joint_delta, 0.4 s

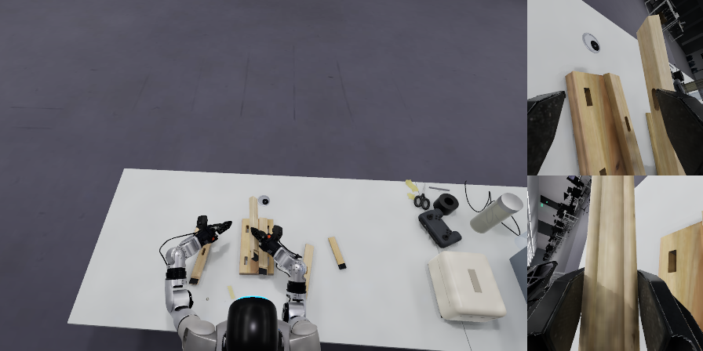R joints -31 3 -12 2 70 57 -24, 394 5 141, 73 62 -27, 15 -54 -83, 34. L joints -39 36 2 23 -81 60 -1, 415 124 147, 70 -62 -35, -21 -65 73, 66. Camera -97 -5 1207, 57 -1 -82, 2 -100 3

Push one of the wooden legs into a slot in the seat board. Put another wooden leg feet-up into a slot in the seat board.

R490527574453438524348466 L498556446463579514518505
